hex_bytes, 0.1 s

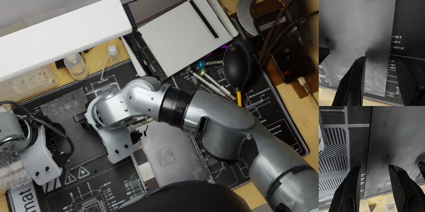R -136 680 166, -39 92 10, -83 -29 -48, 29. L -213 680 134, 16 97 15, -89 21 -40, 31. Camera 700, 0 96 28, 100 0 0

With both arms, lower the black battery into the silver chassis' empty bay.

7FF80B803800800800A5B7FF7F2805800800800A0B
